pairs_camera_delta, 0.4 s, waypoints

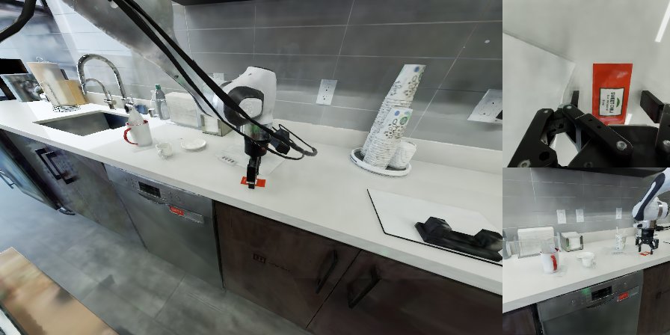R 9 47 586, -4 85 53, -18 51 -84, 80. Camera 359, 4 -85 -53

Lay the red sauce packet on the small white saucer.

position x=+0 y=-1 z=+0 rotation rx=+0.3 ry=-0.4 rz=-0.2 grip=-62
